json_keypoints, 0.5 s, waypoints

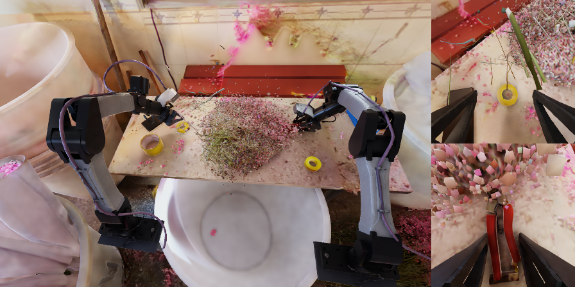R 511 -237 20, -1 66 -75, 100 3 2, 47. L 472 300 107, 49 -51 -70, -72 -70 1, 89. Camera -82 -2 725, 54 14 -83, 14 -99 -7
{"right": {"points": [512.0, -316.1, 109.6, 477.5, -237.8, 19.0, 544.0, -235.7, 20.1]}, "left": {"points": [413.0, 361.7, 191.7, 433.4, 262.4, 107.5, 511.0, 338.3, 106.9]}}

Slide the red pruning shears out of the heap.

{"right": {"points": [465.8, -414.8, 132.6, 489.3, -336.2, 41.6, 531.9, -362.3, 43.8]}, "left": {"points": [413.0, 361.7, 191.8, 433.0, 262.1, 107.7, 511.4, 338.7, 107.0]}}
